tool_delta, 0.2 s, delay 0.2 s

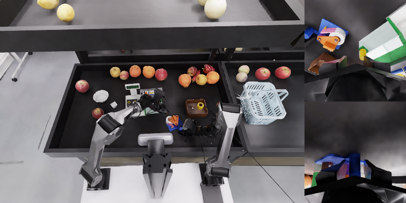R 164 1054 454, -68 65 34, -46 -2 -89, 35. L 29 933 552, 29 90 33, -79 4 61, 38. Camera 1084, -2 84 54, 100 2 0

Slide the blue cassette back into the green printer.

R500500500500500500501 L483514494499494501501
